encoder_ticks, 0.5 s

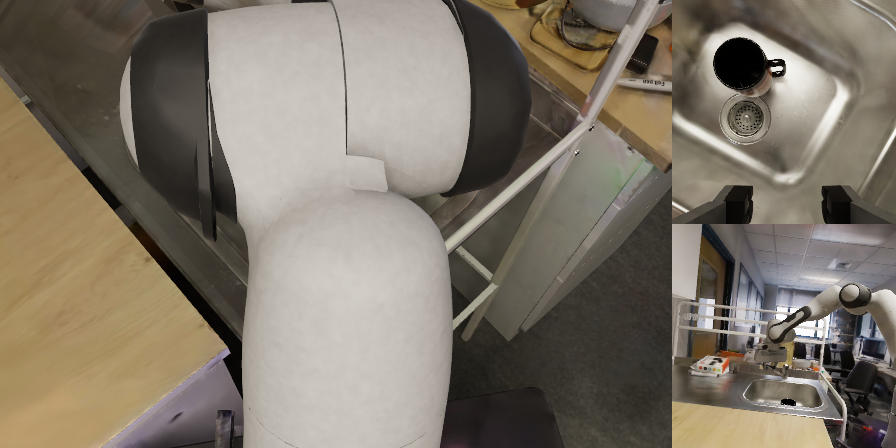R joints -13 32 12 -99 -7 130 -106, 666 -32 271, 0 1 -100, 46 89 0, 38. Camera 1 0 965, 46 -8 -88, -17 -99 0
1899,2408,2181,919,1964,3527,846,38

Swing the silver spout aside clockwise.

1893,2374,2185,862,1963,3541,840,39
